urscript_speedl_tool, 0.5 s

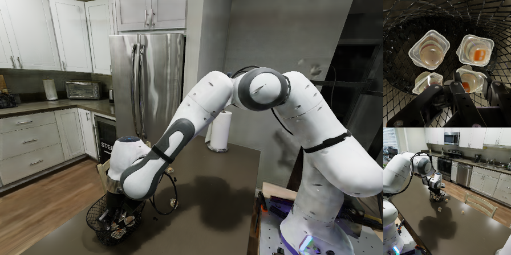R -249 551 409, -18 97 -14, -30 -19 -93, 29. Camera 575, 3 34 94, 100 -8 0

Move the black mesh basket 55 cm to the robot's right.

speedl(in_tool([0.001, 0.007, -0.031, 0.00, 0.00, 0.01]), a=5)
rq_move(142)
